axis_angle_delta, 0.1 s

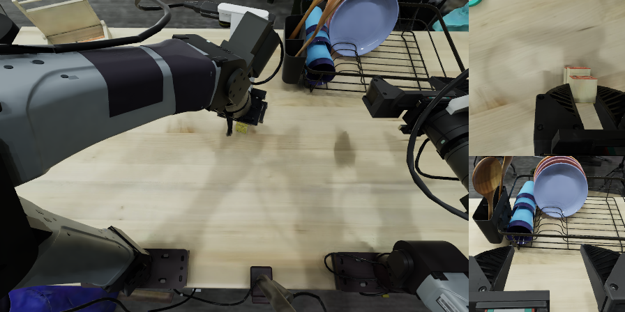R 309 -244 221, 97 1 -25, 1 -100 0, 93. L 333 42 83, 43 -14 -89, -30 -95 0, 28. Camera 20 56 526, 41 1 -91, 2 -100 0

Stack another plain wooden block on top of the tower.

right position: 0.0 0.0 0.0; rotation: -0.35 -0.91 -0.23 0.1; gripper: 9.2
left position: 0.7 -0.4 -0.8; rotation: -0.36 -0.60 0.71 0.6; gripper: 2.2
